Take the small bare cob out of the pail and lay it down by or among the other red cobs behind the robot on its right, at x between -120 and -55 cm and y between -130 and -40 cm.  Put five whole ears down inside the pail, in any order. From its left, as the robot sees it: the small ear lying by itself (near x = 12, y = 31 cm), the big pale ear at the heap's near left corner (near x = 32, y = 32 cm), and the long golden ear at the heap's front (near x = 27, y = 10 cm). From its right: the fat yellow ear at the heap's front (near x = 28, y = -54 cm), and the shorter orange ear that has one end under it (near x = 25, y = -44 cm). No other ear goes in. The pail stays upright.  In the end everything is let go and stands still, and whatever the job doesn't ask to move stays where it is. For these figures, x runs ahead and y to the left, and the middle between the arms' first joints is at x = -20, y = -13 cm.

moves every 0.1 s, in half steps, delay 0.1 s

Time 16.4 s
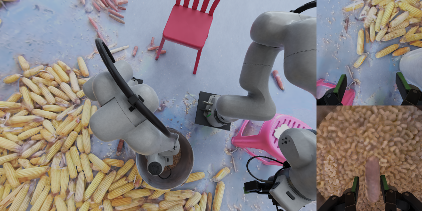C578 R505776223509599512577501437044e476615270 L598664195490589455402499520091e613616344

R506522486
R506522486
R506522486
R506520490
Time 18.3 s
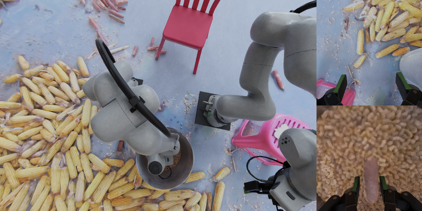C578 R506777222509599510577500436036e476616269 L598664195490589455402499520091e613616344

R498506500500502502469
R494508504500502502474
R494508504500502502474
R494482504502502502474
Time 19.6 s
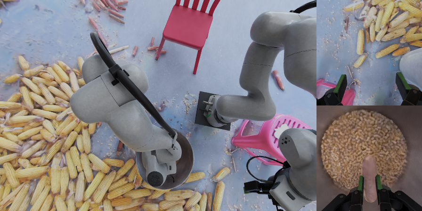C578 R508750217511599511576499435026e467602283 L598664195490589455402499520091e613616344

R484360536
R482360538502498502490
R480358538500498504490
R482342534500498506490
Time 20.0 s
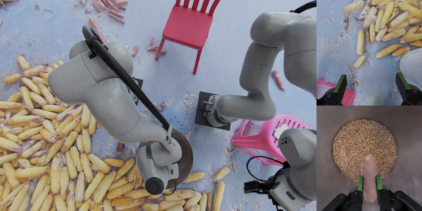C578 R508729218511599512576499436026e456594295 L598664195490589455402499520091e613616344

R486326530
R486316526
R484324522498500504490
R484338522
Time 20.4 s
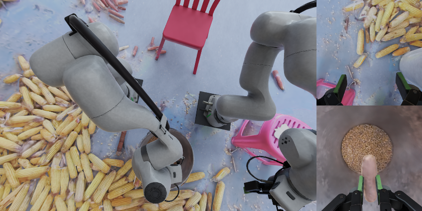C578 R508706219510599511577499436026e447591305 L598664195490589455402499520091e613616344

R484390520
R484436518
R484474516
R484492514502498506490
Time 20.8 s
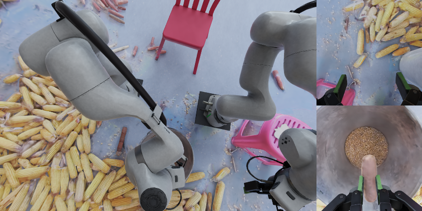C578 R508690220511599510576498436025e440590312 L598664195490589455402499520091e613616344

R486496512502498506490
R486496512
R490494510
R494492508
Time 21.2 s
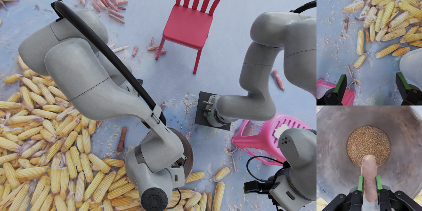C578 R507690221509599511577500436025e440590312 L598664195490589455402499520091e613616344

R496492506
R498492504
R498494502
hold
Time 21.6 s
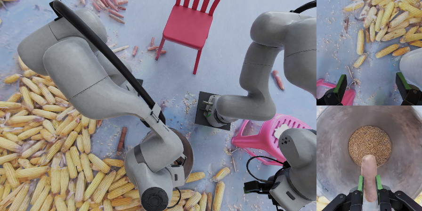C578 R506689222508599511577501436025e439590312 L598664195490589455402499520091e613616344

hold
hold
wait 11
R474500490504508504490
R444498480508518508490
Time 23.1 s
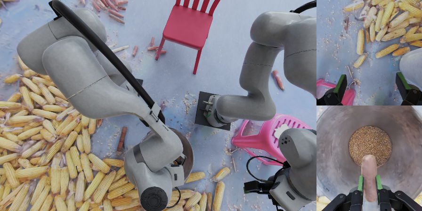C578 R506689222508599511577501436025e439590313 L598664195490589455402499520091e613616344

R418496471510524512490
R404492465512528514490
R404490461514530516490
R406488461514530516490
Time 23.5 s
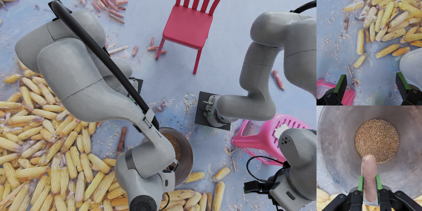C578 R495690220504599515569508428025e438590312 L598664195490589455402499520091e613616344

R408492459514530516490
R410494459514530516490
R408498463516530516490
R406500467516530516490
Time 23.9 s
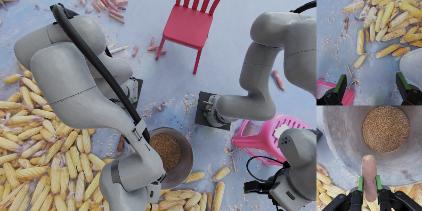C578 R480689216500598521557517419025e438590310 L598664195490589455402499520091e613616344

R406502469516530514490
R406506473514530512490
R404510479512530512490
R404512483512530510490
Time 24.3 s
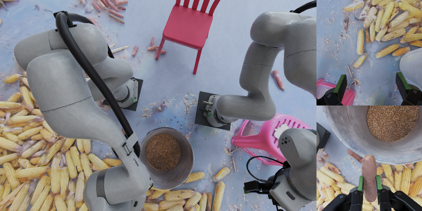C578 R466690214498596528542526413025e439590307 L598664195490589455402499520091e613616344

R406516491512530510490
R408520497512530508490
R410522501510528506490
R410528507510528504490
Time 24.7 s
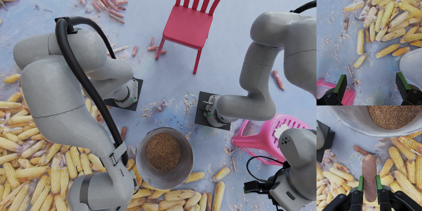C578 R452693214499594533528532409025e438591304 L598664195490589455402499520091e613616344

R412532515510528504490
R414536521508528502490
R416540525508528502490
R416540525506526502490
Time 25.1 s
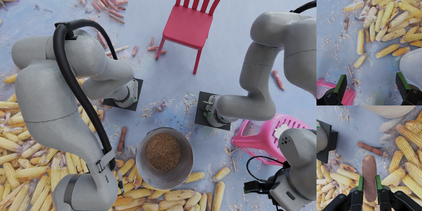C578 R438698216503593538514537408025e437591303 L598664195490589455402499520091e613616344

R416542521504526500490
R416544521502528500490
R416544521502528500490
R418544523502528500490
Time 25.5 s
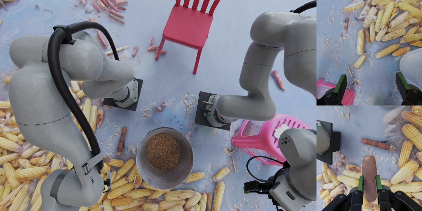C578 R425703221508591541502541409025e435591302 L598664195490589455402499520091e613616344

R418542525502528500490
R420542525502528500490
R422542527500530500490
R422540529500530500490
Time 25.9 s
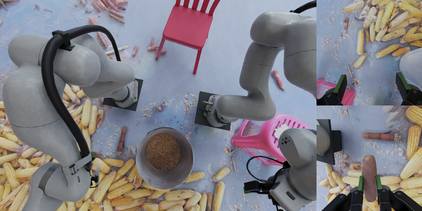C578 R413709227513590542489543411025e434592301 L598664195490589455402499520091e613616344

R424540531500530498490
R426538533500532498490
R428538533498532498490
R430538535498532498490
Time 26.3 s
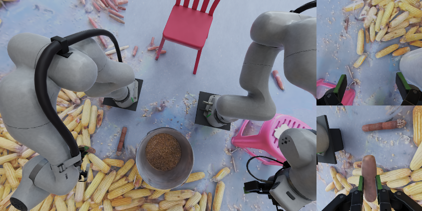C578 R400714234518589542476545414025e432592299 L598664195490589455402499520091e613616344

R432538535496532498490
R432538539496534496490
R432536541496534496490
R430536543496532496490
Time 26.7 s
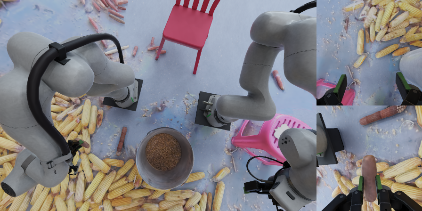C578 R390719242524589540463546420025e430593298 L598664195490589455402499520091e613616344

R430534545496532498490
R432534547494530498490
R432532547494530498490
R434532551494530498490
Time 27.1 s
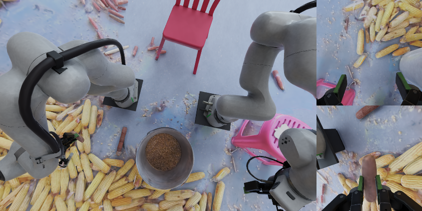C578 R380724251530588537450547427025e429593296 L598664195490589455402499520091e613616344

R434530553494530498490
R434530555492530500490
R434530557492530500490
R436528560492532500490
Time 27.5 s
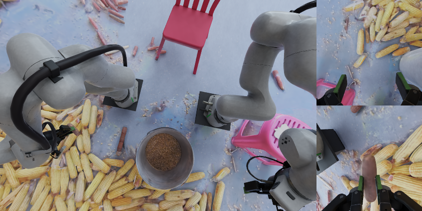C578 R372727260535588533441548435025e427594294 L598664195490589455402499520091e613616344

R436528562494532502490
R437526566494532502490
R439526568494532502490
R441526570494532504490
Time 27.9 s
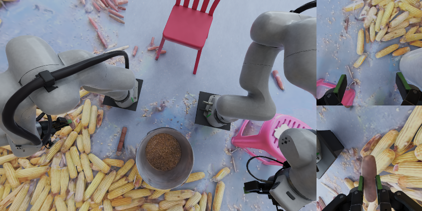C578 R364730272539588527431547446025e424596291 L598664195490589455402499520091e613616344

R443526574494532504490
R447524576494530504490
R449524576494530504490
R451522578494532506490
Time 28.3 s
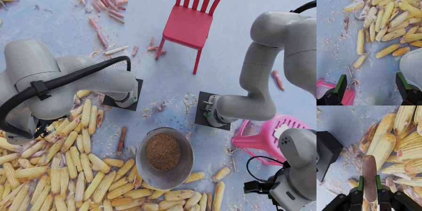C578 R357733286543588520422547460025e420598289 L598664195490589455402499520091e613616344

R453520580494532506490
R455520582494532506490
R459518584494530506490
R461516588494530508490
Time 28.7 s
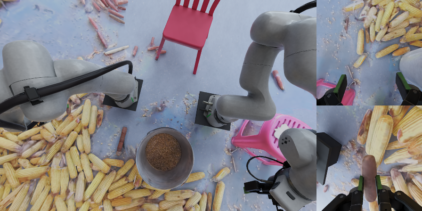C578 R353735299545589513415546474025e416599288 L598664195490589455402499520091e613616344

R463516588494530508490
R467514588494530508490
R471514590494530508490
R473512590496530510490
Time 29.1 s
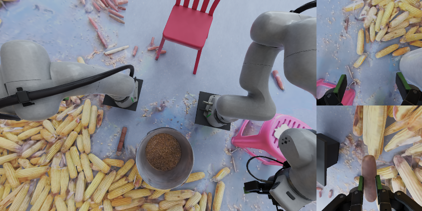C578 R350737313545589506412545488025e411601289 L598664195490589455402499520091e613616344

R475512592496530510490
R477512592496530510490
R477514592496528510490
R477514594498528512490
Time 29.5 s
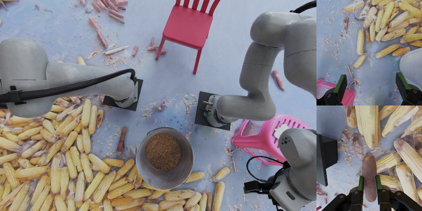C578 R349738327544590499410544502025e406602292 L598664195490589455402499520091e613616344

R477514596498526512490
R475514596498526512490
R475516598498526512490
R473516600500524512490
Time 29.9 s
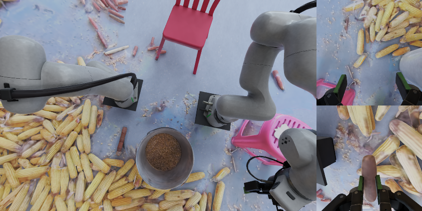C578 R350739340541591494410541514025e402603294 L598664195490589455402499520091e613616344

R471516600500524512490
R469520600502522514490
R469522600502522514490
R471522600502522514490
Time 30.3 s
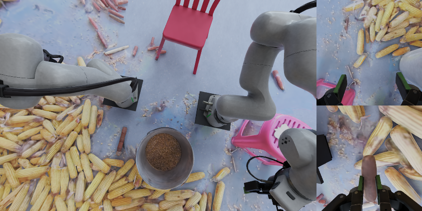C578 R350741356536593489412538529025e396606298 L598664195490589455402499520091e613616344

R473524600502520512490
R473526602502520514490
R473526604504518514490
R473528606504518514490
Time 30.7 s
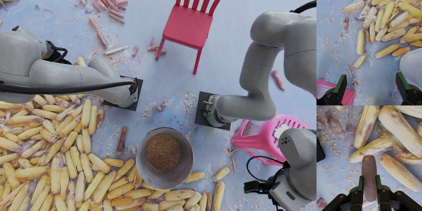C578 R351744370531594487415534540025e390609303 L598664195490589455402499520091e613616344

R475530606504518514490
R475532606504518514490
R477534606506516514490
R477534606506516514490
